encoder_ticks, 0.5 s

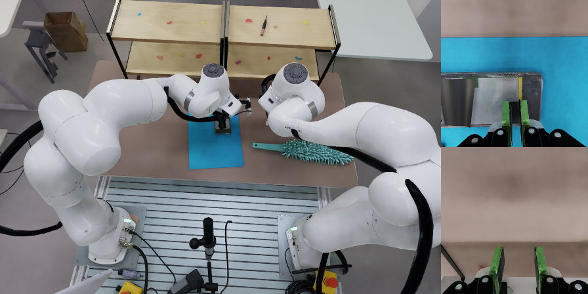R joints 35 -17 -13 -147 -20 147 -142, 465 -232 117, 28 0 -96, -1 100 0, 36. L joints -49 14 4 -119 -7 138 41, 415 -29 38, 1 -12 -99, -99 -16 1, 12. Camera -170 -28 1041, 43 0 -90, 4 -100 2
2451,1853,1905,375,1820,3720,433,36,1494,2202,2093,688,1967,3619,2518,12

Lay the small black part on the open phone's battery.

2451,1853,1905,375,1820,3720,433,36,1503,2240,2095,713,1959,3630,2534,0
